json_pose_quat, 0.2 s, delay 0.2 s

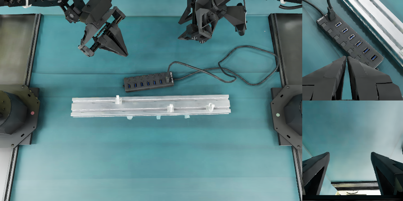R 257 -87 107, 2 52 -85, -100 7 2, 50. L 169 93 124, -46 -67 -59, -83 56 2, 0. Camera -132 5 678, 27 1 -96, 0 -100 -1
{"right": {"position": [0.257, -0.087, 0.107], "rotation": [0.192, -0.655, 0.705, 0.190], "gripper": 0.050}, "left": {"position": [0.169, 0.093, 0.124], "rotation": [0.406, 0.421, -0.785, 0.207], "gripper": 0.000}}

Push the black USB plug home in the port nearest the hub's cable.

{"right": {"position": [0.260, -0.086, 0.111], "rotation": [0.196, -0.655, 0.705, 0.191]}, "left": {"position": [0.172, 0.093, 0.127], "rotation": [0.405, 0.424, -0.781, 0.215]}}
